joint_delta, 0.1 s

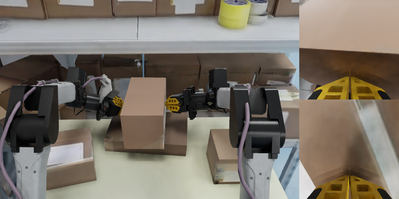R joints 0 124 90 -13 -65 70, 502 -73 168, 28 92 -29, -46 -14 -88, 0. L joints 0 127 97 -26 65 63, 504 84 151, 24 -90 -36, -97 -20 -15, 0. Camera -248 -24 740, 80 2 -60, 2 -100 0

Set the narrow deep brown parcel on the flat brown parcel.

R495507484487487488500 L493510500537503493500
